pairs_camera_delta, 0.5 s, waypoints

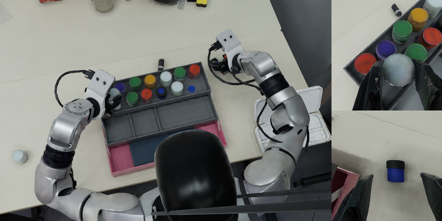R 165 -152 1021, -37 -18 91, 82 -52 23, 55. L -136 -44 893, 40 -34 85, 85 49 -21, 33. Camera 950, 0 -38 -92

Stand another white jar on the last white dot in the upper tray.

R: position x=-12 y=+1 z=+50 rotation rx=+0.1 ry=+1.5 rz=+3.8 grip=-8 | L: position x=+0 y=+16 z=+37 rotation rx=-0.1 ry=+0.0 rz=+0.0 grip=-11
